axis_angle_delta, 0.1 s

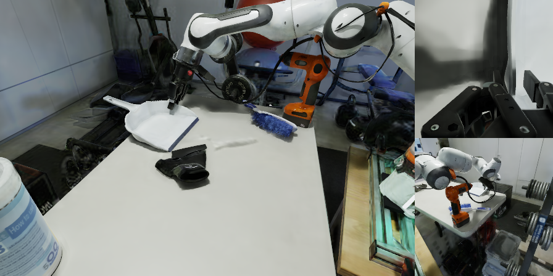R 810 98 32, 9 47 -88, -19 87 45, 32. Camera 303 751 437, 39 -73 -55, -87 -49 4

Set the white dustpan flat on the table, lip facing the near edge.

position: 0.1 -0.1 -0.3; rotation: -1.00 0.07 -0.03 0.8; gripper: 3.3
